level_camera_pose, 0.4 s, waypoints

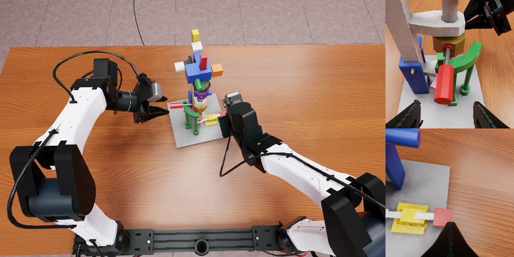R 127 682 333, -14 63 77, 95 -13 28, 0. L -84 612 322, 86 50 15, 18 -1 -98, 44. Camera 795, 1 93 38, 100 -1 0
R532671333486563577595487528000 L479653330586550515518499402044

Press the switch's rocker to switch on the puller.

R530677339473571565592501538000 L479653330586549516519498402044
